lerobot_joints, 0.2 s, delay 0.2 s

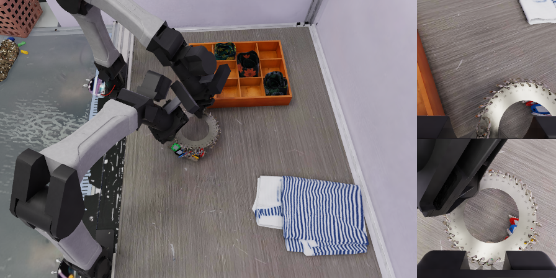R joints 62 103 80 -43 14 31, 202 30 86, 40 22 -89, 47 -88 0, 11. L joints -29 89 59 -27 3 -8, 299 120 74, 44 -31 -84, -41 -90 12, 28. Camera 291 -361 832, 3 45 -89, 100 -7 0
{"right_j1.pos": 62.1, "right_j2.pos": 103.1, "right_j3.pos": 79.8, "right_j4.pos": -43.4, "right_j5.pos": 14.4, "right_j6.pos": 30.7, "right_grip.pos": 15, "left_j1.pos": -29.3, "left_j2.pos": 89.0, "left_j3.pos": 59.0, "left_j4.pos": -27.4, "left_j5.pos": 3.2, "left_j6.pos": -7.8, "left_grip.pos": 37}

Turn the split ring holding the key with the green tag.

{"right_j1.pos": 61.9, "right_j2.pos": 103.6, "right_j3.pos": 78.3, "right_j4.pos": -42.0, "right_j5.pos": 14.7, "right_j6.pos": 29.9, "right_grip.pos": 15, "left_j1.pos": -29.3, "left_j2.pos": 89.0, "left_j3.pos": 58.8, "left_j4.pos": -27.4, "left_j5.pos": 2.8, "left_j6.pos": -7.7, "left_grip.pos": 0}
